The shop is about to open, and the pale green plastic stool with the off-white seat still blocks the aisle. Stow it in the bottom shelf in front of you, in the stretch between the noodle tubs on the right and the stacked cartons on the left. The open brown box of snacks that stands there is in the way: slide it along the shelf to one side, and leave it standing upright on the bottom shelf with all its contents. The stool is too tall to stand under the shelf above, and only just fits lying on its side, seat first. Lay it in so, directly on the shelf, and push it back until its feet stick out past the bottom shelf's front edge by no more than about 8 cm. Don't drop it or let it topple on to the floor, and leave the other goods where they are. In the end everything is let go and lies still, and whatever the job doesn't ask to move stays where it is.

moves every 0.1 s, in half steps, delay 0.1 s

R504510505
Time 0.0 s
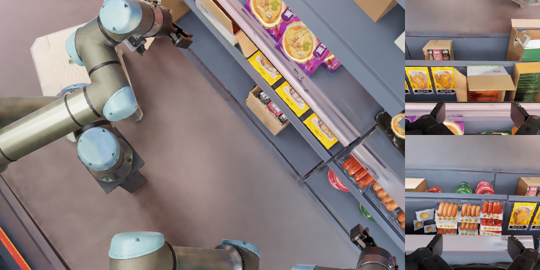C579 R602810244535588532435498576087 L481809385536588532435498576088

R513536515498496507500
R524576535495492512500
R529622559491488521500
R522666586488484523500
R503704610482480525500
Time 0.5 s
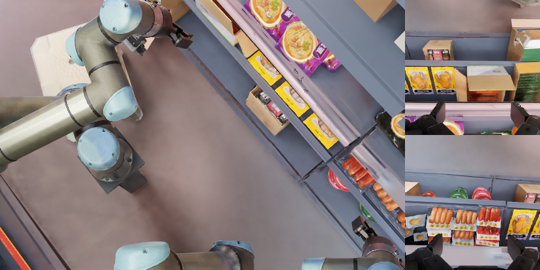C579 R606825252526592530431496573087 L481809385536588532435498576088

R471736624477478525500
R430760629472476523500
R387772621468474521500
R414676575479482512500
R388674557476482509500
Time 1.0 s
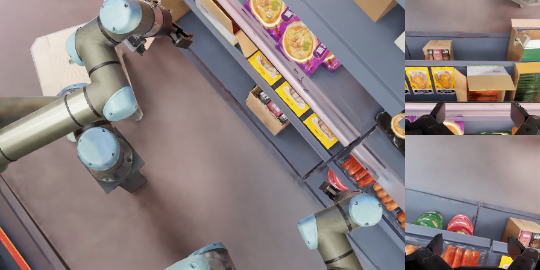C579 R594879278505599514420495560087 L481809385536588532435498576088

R362684540474480506500
R371668533477482506500
R369646505476482502500
R358644483475480498500
R307682463468472496500
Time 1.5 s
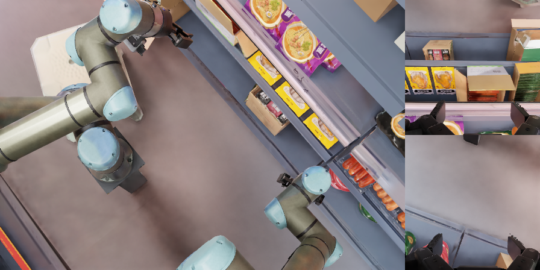C579 R567913284500600497413502549087 L481809385536588532435498576088

R338646443472476492500
R368610436478480492500
R406576441484484493500
R444544458491490495500
R476518481495496497500
